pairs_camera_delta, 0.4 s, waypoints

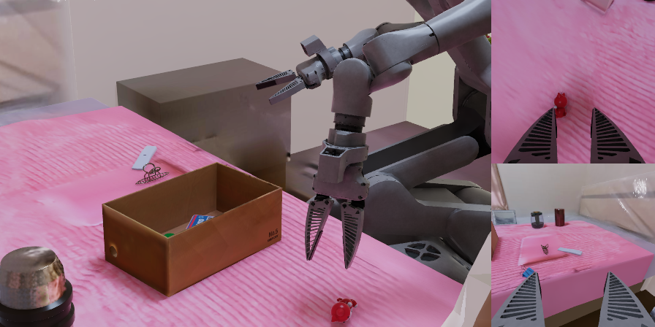R 58 -203 2238, -90 43 -8, -27 -40 88, 119. L 156 174 1454, -13 99 10, -91 -16 38, 65. Camera 833, 0 -92 -38

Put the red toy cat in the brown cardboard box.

L: position x=+29 y=+43 z=-11 rotation rx=+0.9 ry=-1.5 rz=-1.3 grip=+1
